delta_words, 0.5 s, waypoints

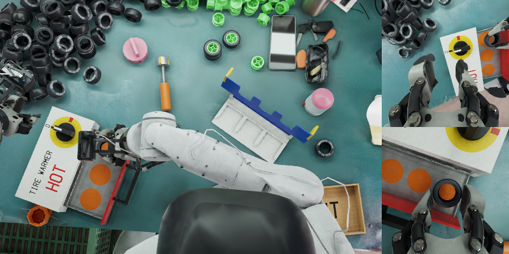R -218 1226 158, -61 79 0, 0 0 100, 49. L -375 1072 219, 24 91 35, 83 0 -56, 33. Camera 1299, 0 99 17, 100 0 0

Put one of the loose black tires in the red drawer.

R down 17 near 1 tipaway 0 close 42 L right 0 tipaway 0 open 1
